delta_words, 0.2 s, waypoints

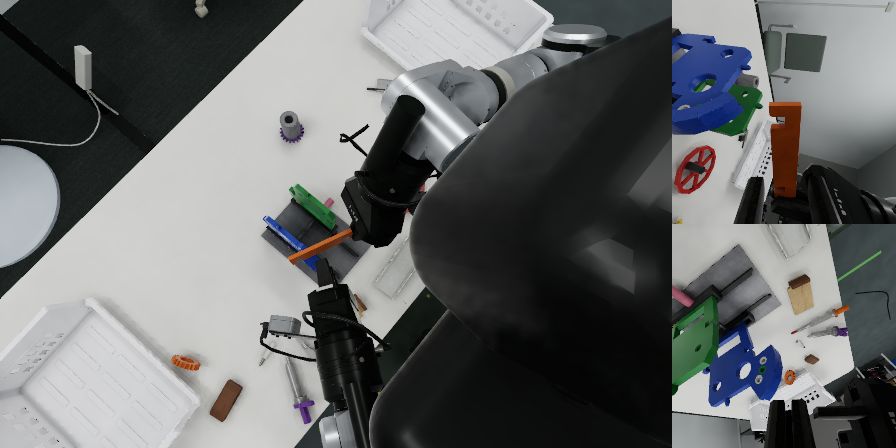R 34 658 116, -29 86 -42, 37 -30 -88, 6. L -14 647 48, -22 28 93, -19 -95 24, 33. Camera 932, 0 98 19, 100 0 0

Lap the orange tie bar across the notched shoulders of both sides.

R right 0 close 6 L right 1 up 2 near 4 tipaway 0
